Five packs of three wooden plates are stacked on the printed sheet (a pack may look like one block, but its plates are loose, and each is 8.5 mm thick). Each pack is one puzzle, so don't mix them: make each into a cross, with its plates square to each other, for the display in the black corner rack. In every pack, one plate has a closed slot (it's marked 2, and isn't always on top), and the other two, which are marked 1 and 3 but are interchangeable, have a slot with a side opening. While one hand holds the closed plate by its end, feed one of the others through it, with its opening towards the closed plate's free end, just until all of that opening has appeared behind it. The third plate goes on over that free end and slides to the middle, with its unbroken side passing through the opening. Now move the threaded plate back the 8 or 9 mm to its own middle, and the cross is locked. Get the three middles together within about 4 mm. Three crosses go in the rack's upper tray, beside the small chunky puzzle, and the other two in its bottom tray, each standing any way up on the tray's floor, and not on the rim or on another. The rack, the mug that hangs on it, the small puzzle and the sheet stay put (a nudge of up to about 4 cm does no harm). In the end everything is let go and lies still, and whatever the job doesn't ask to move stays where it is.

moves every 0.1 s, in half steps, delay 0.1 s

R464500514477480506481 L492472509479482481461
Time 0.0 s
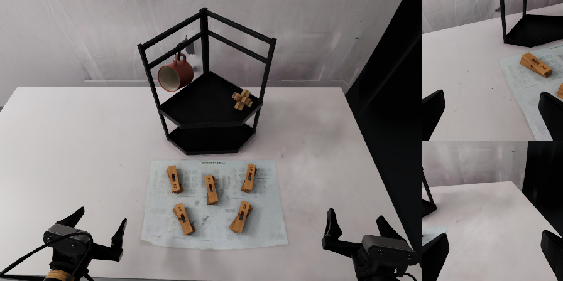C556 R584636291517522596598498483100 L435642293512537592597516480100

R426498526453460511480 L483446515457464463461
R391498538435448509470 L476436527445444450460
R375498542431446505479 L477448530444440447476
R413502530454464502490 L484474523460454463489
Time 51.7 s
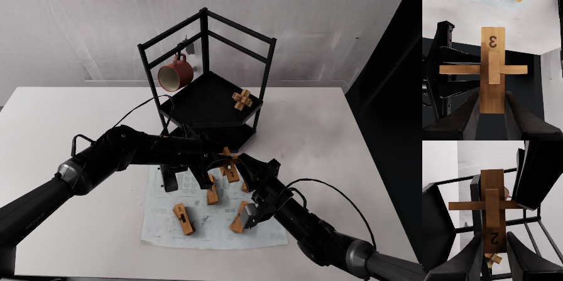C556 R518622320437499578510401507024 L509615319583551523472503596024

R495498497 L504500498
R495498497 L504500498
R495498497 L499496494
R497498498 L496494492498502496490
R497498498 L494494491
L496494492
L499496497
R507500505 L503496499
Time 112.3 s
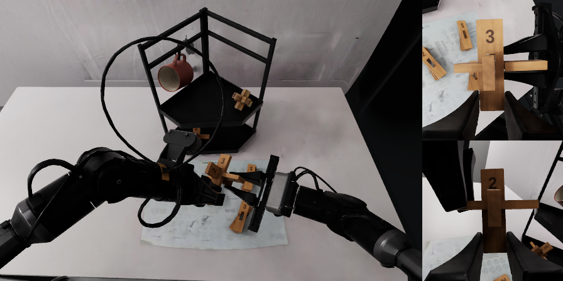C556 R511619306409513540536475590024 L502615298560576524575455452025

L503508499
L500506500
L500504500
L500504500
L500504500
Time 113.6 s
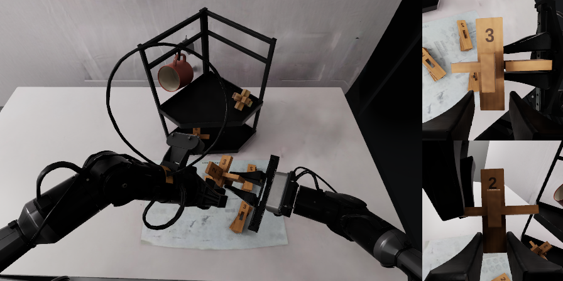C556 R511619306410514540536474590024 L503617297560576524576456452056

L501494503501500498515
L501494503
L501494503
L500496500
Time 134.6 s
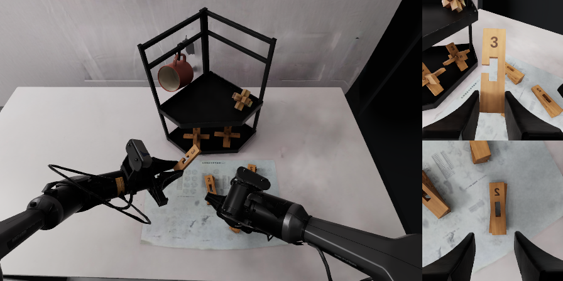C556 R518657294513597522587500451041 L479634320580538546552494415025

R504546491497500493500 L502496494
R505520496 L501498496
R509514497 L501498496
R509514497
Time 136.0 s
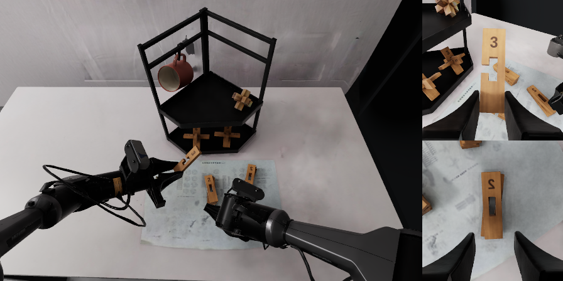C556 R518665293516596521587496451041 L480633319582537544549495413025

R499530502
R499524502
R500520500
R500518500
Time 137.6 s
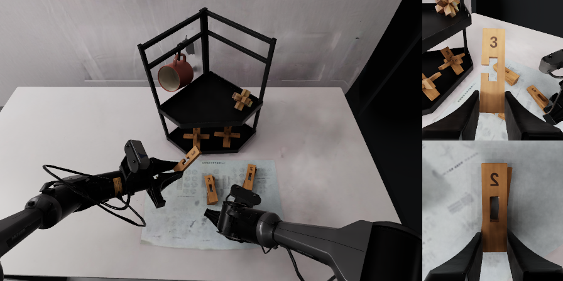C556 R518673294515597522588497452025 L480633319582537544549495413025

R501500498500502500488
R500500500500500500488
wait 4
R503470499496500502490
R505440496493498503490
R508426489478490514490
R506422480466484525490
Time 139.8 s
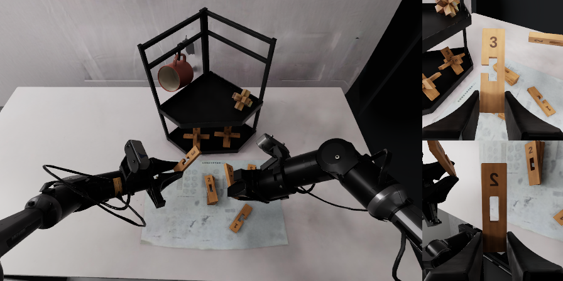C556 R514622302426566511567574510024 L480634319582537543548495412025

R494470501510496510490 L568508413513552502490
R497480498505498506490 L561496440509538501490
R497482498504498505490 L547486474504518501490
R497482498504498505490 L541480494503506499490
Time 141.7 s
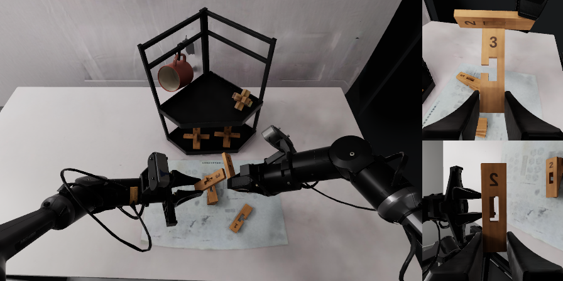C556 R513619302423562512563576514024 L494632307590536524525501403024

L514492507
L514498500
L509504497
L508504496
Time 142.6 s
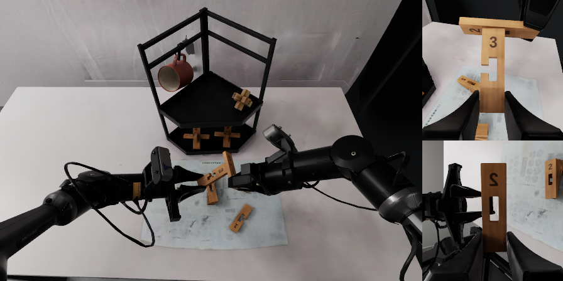C556 R514619303423562513563576513024 L495631309590536523525499403024

L503502495
L502500497
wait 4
L504500498
L506500499
L507502497
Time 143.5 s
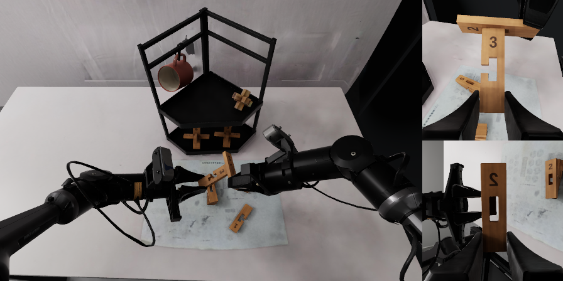C556 R513619303423562513563576514024 L496631308591536522524498403024

L506502499
L505502493
L506500487
L507500486
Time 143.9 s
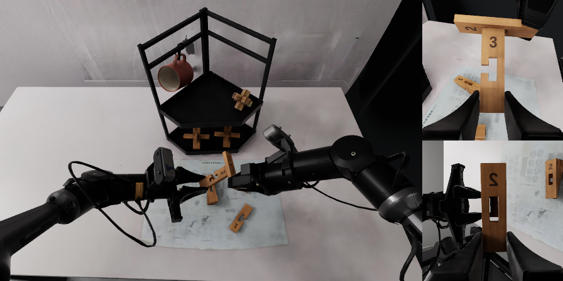C556 R514619303423562513563576513024 L497631308591536522524498403024

L505500486
L504500488
L502500490
L502500490
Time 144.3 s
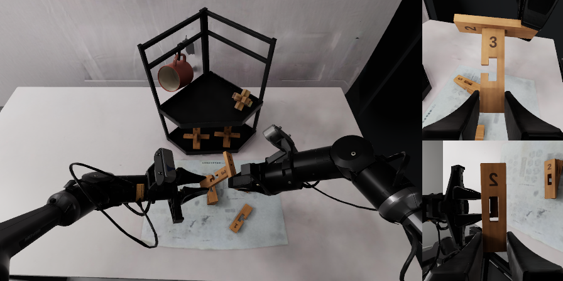C556 R514619303423562513564576514024 L497631308590536523525497403024

L502500490
L503500492
L501500496
hold
R501498506 L498504499
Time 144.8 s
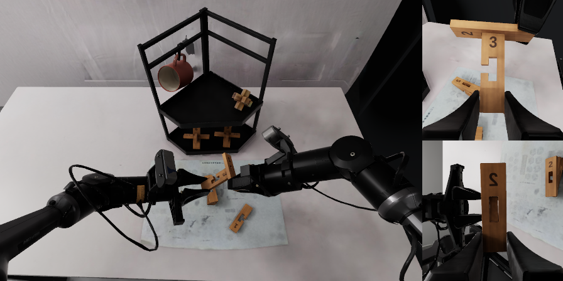C556 R514619302423562512563576514024 L498631307591536522524498403024

R501498506 L498504499
hold
R501498503
R501498503
R501498503
R501498503
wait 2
L499496504502500501490
L500492507506502502490
L502486508508502503490
L502486508506502502490
L506484509
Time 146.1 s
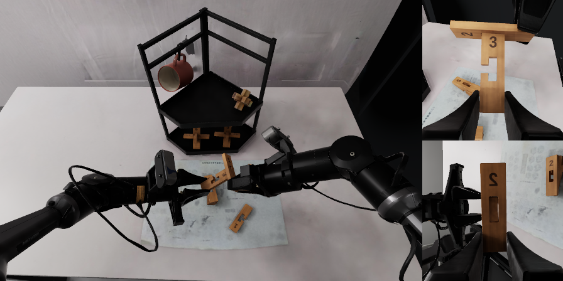C556 R513619302422562511563576513024 L497631307590536522524500403024

L511482508
L513480509
L514478507
L514478507
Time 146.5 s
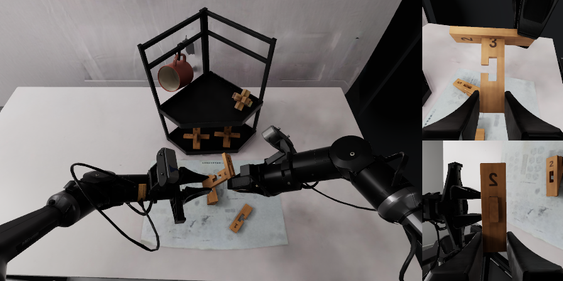C556 R513619302422562512563576513024 L499629307590537522524500403024

L514480507
L515480506
L517478504
L517478504
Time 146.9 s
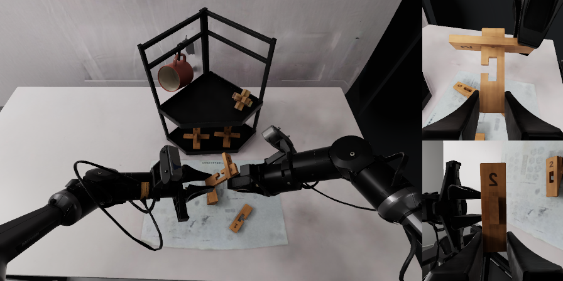C556 R513619302422562512563576513024 L500628308590537522524500403024

L518478503
L518478503
L518478503
L518478503
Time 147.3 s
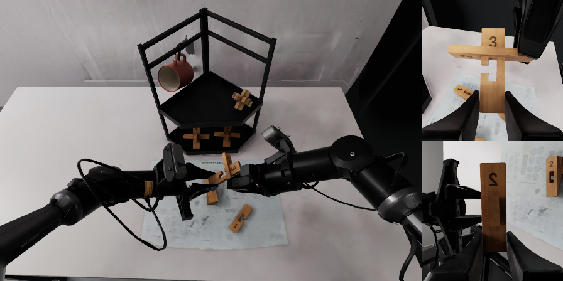C556 R513619302422562512563576513024 L503626308590537523524501403024

L518478503
L518478503
L517478504
L517480507503504499490
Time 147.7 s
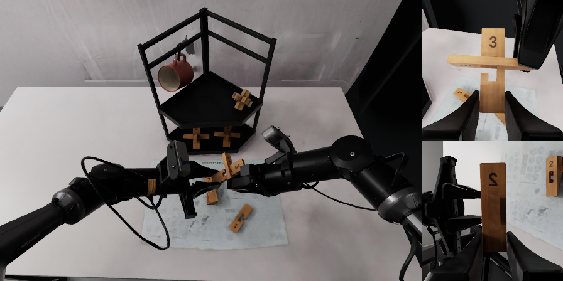C556 R513619302423562512563576513024 L505624309590537523524501403024

L519480508
L514482507
L511488505
L509490504
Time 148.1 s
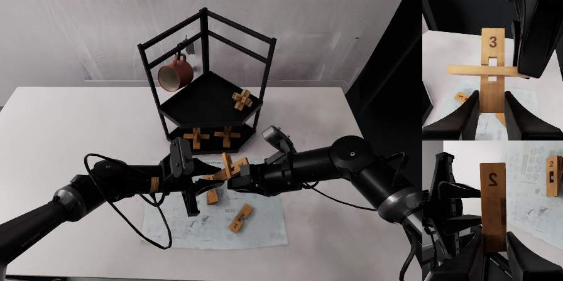C556 R513619302422562512563576513024 L506623309590537522523503403024

L509490504
L508490503
L507492505
L505494503
L503494502
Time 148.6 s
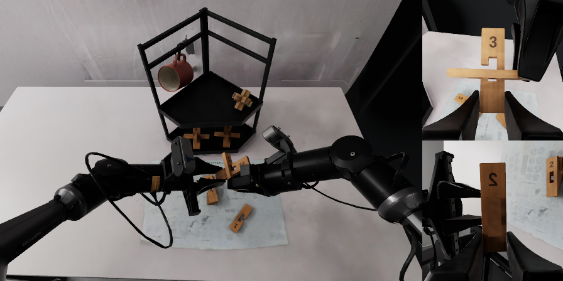C556 R513619302422562512563576513024 L507622309590537522522503403025

L502496501
hold
hold
hold
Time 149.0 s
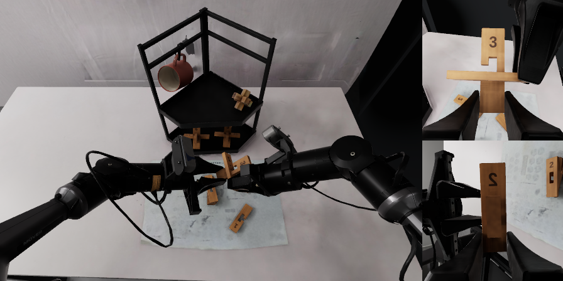C556 R513619302422562512563576514024 L507622310590537522522503403024

L499500502501500498517
L500498500501500498517
L499500502503500499511
L496502509
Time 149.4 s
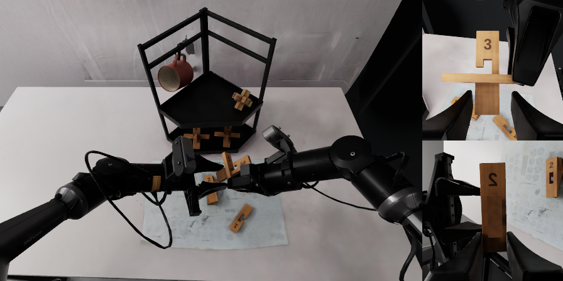C556 R513619302422562512563576513024 L508621308591536520520502402040

L496504509
L496504509
L494504508
L495504507
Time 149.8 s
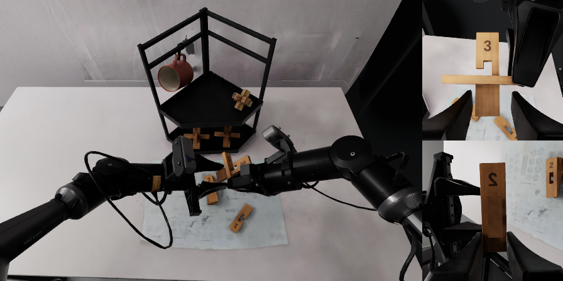C556 R513619302422562512563576513024 L508621309591535520521503402040

L489502502
L484498499
L464512489496492502500
L444524478495486504500
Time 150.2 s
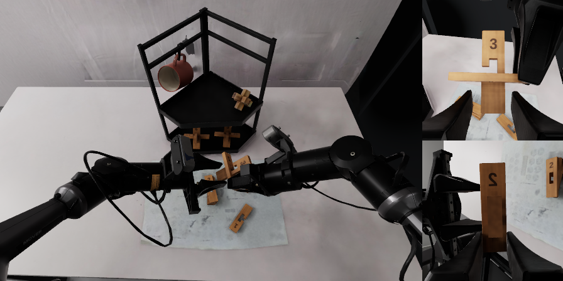C556 R513619302422562512563576513024 L505622310590536523523503403040

R545528534516516477490 L477548474490472510500
R587556568531534456490 L515562479486460517500
R625556594548546441490 L541574487480450525500
R645544606558552438490 L543578494477446530500
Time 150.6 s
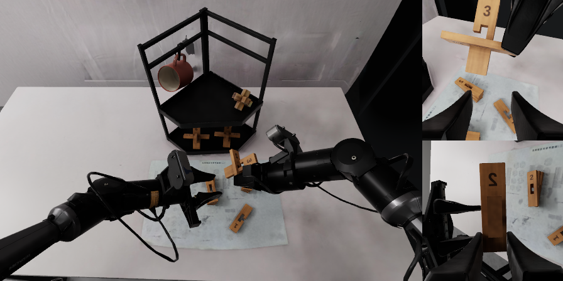C556 R523625310437572529577562514024 L505631306581546536541499409040

R651506605569546443490 L542584485471446538500
R646476602575540445490 L539588479466448545500
R631438589584530449490 L539590469462444551500
R613412579588522451490 L539594461457442555500
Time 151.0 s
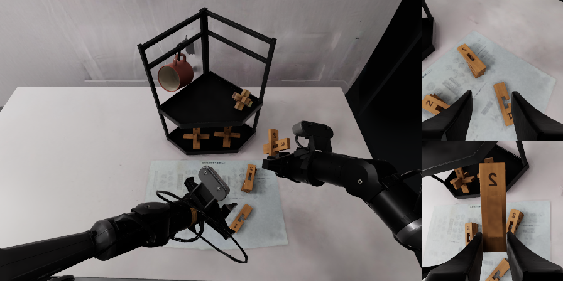C556 R545624325470567568595529513024 L513646302554570546566499425040

R582386557591508456490 L529608459464452545500
R555370540592496459490 L516618460472466534500
R513366509591480461490 L504580476486482517500
R484366489591468461490 L503536492494492505500
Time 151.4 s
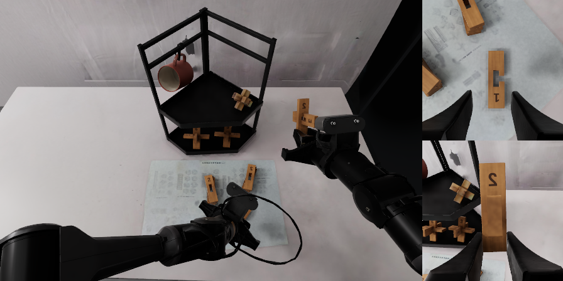C556 R555606333482532593598500519024 L517665295525588541581504441040

R446384455585454459490 L504502501
R417400430576442460490 L508492503
R393440399560430459490 L506494502
R382472379550424457490 L505494503
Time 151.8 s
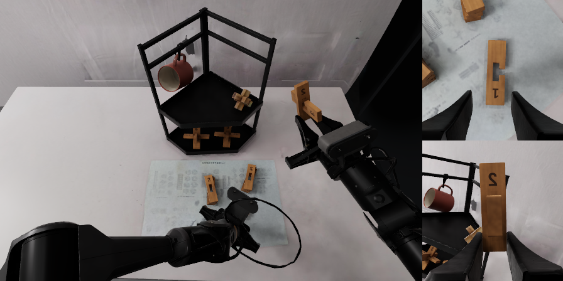C556 R545589326458496591586467538024 L517666295525588540582503442040

R382518362534422455490 L503494502
R389550352525422454490 L503496502
R430546398512448469490 L503496502
R467528446504472483490
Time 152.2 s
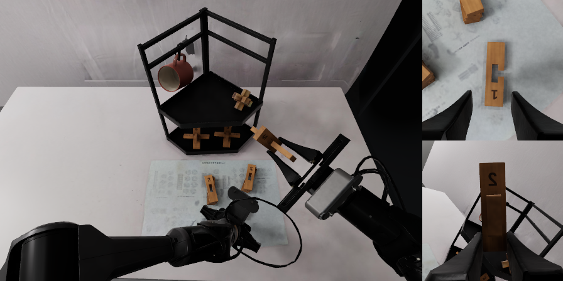C556 R529591307427495568558443558024 L517666295525588540582503442040

R491512482499490494490
R500506493
R501504496
R501504496
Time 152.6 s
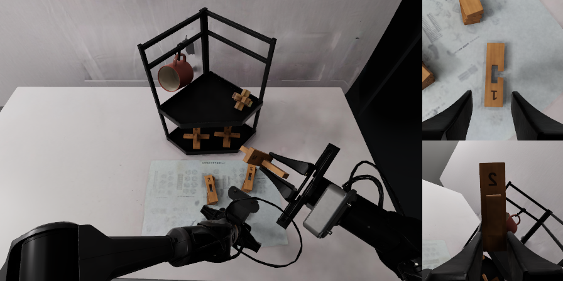C556 R527593303422498562551441562024 L517665296525588541581503442040

R499504497
R499502497
hold
hold
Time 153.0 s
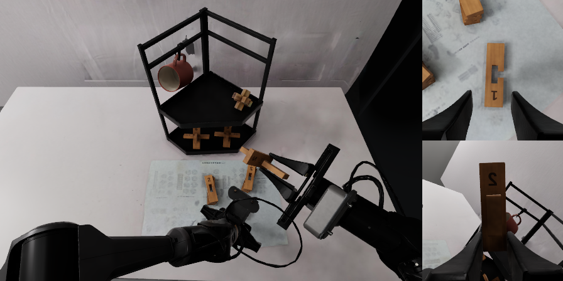C556 R527593303421498562551440562024 L517665296525588541581503442040

hold
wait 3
L500516500
L502530501502502501500
L503534499
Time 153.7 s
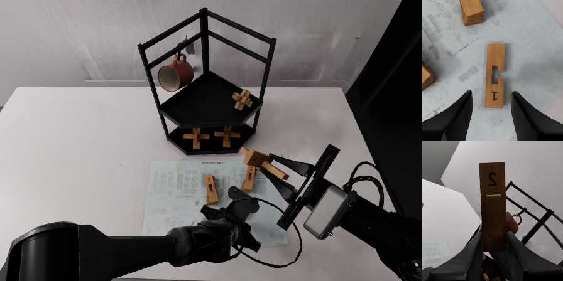C556 R527593303421498562550441563024 L518666296526587542582503442040

L501538496
L497536493499504502500
L497534491
L497532491
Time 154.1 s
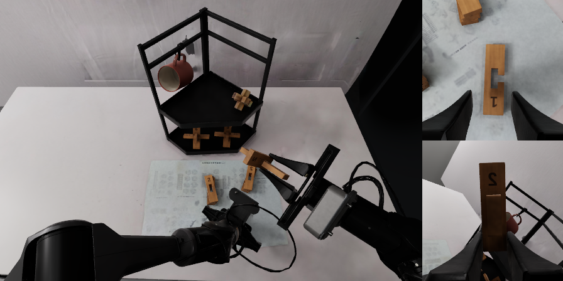C556 R527593303421498562550441563024 L518670297526587542581504442040

L495530489
L495530489
L494530491
L494526491
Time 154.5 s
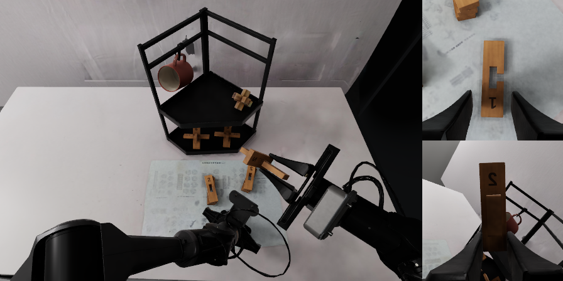C556 R527593303421498562550441563024 L519673296527587542581504441040

L494520491
L493514493
L493514493
L493514493
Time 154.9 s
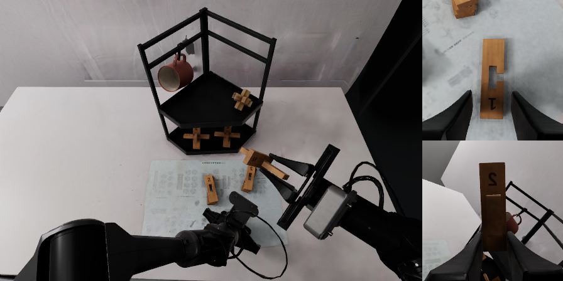C556 R527593303421498562550441563024 L519674296527587542581503441040

L495510494
L498506496
hold
hold
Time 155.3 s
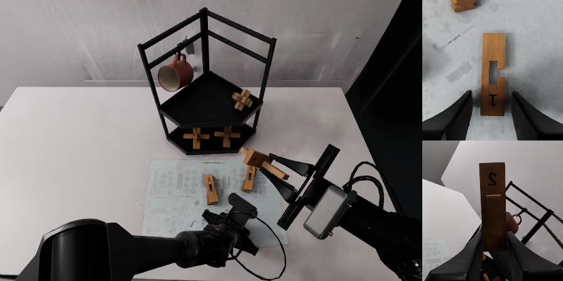C556 R527593303421498562550441563024 L518675296526587541581504441040

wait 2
R511502508517508500490 L500500500498502499473
R526502515533516498490 L500500500498500499473
R540500523548526494490 L500500500498500499485
R549494527551532494490 L499500502500498500489
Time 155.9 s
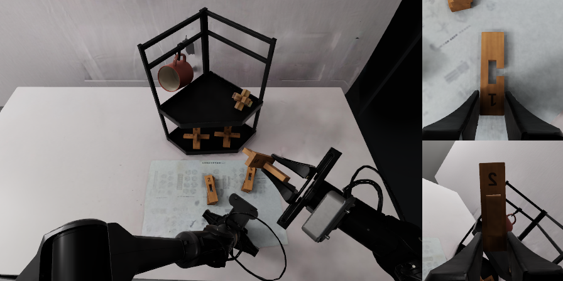C556 R530595304425492566553433552024 L518675295527587541580504440024

R554490528550536491490 L497500501500500500489
R555488529548538490490 L499500502500500500489
R555490529546540486490 L500468507497492498490
R557492527544542482490 L500436514495484494490
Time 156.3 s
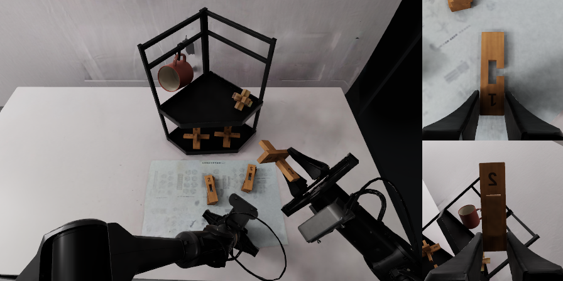C556 R539595308439477575555419520024 L518675295527588540580503440024

R558494528540546477490 L503418534484456484490
R559502531534548475490 L507412553477432474490
R562508531528552471490 L506418558467418467490
R563510532526554467490 L507424553462414464490
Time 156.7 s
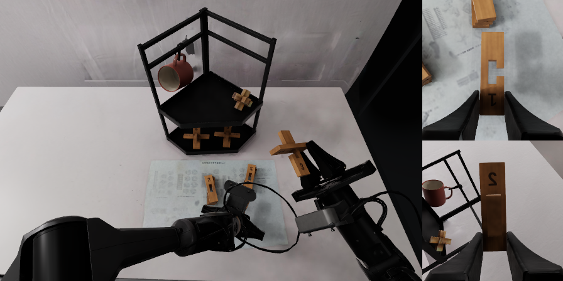C556 R546594311453468582546412492024 L519665300525589538592491462024

R562510531522556462490 L511422547460416460490
R562510531517556458490 L516418543456418458490
R561514528512556455490 L521410539454422454490
R559518527507556451490 L525404537453426452490
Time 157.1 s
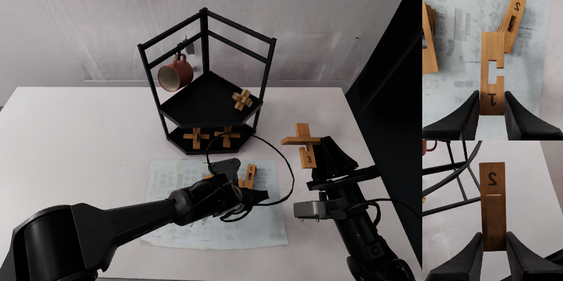C556 R557596316474466590516406469024 L521653309528592528592466519024

R539514517504538466490 L530390533448430449490
R522508510501522481490 L534380531446434445490
R507504505500508493490 L535362530443440441490
R501502503 L537348528443444438490
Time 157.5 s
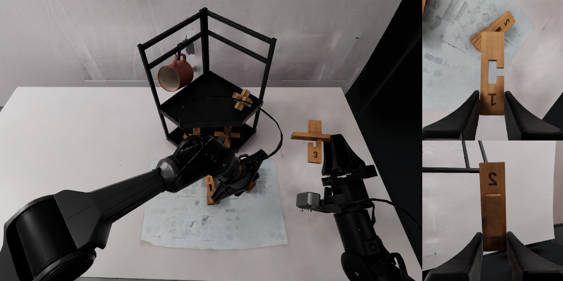C556 R562597318485468593498406467024 L526637315545588516564456563024

R498502503 L532330524444452434490
R498502503 L528318522445460432490
L522316513450472436490
L517318507456480438490
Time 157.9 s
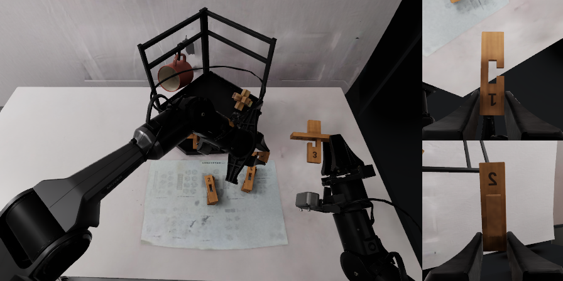C556 R562598318484468593497406467024 L531615321568573507532461586024

L519368496469490457490
L524416490481496472490
L532458486492500487490
L536486486495500494490
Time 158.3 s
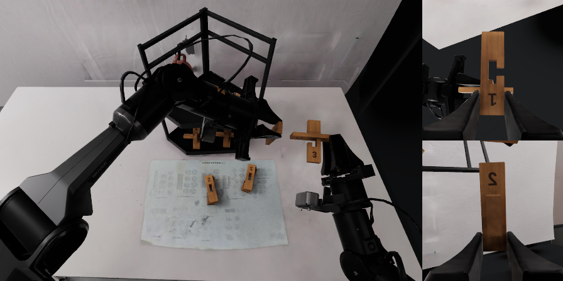C556 R562598318485468593497406467024 L535594322584555503516470594024

L528494488
L516494494
L507490500
L503490502
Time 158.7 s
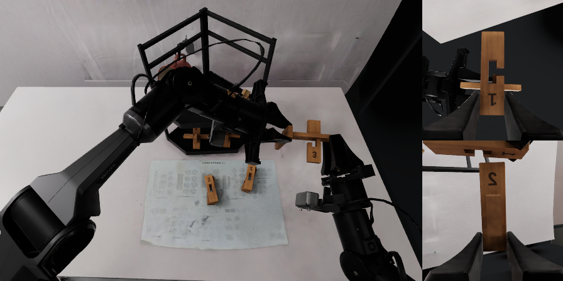C556 R562598318485468593497406467024 L538595319584554501517472595024

L503488502
L503490502
L501492503
L501496503
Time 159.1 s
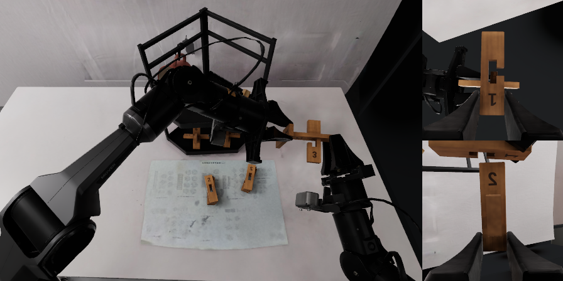C556 R562598318485468593497406467024 L539594320584554502516472595024

hold
hold
hold
hold
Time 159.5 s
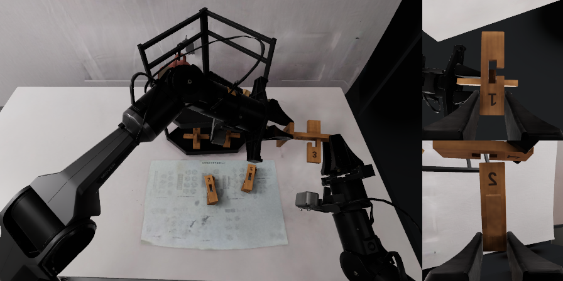C556 R562598318485468593497406467024 L539593320584554502516471595024

L501488498503500499490
L501472496505500496490
L505478493505500496490
L507488493
L511494491
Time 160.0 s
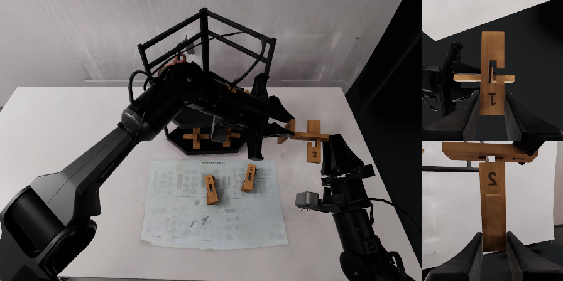C556 R562598318485468593497406467024 L539592320585553504515470594024

L513494492
L511494495
L507496497
L504498498
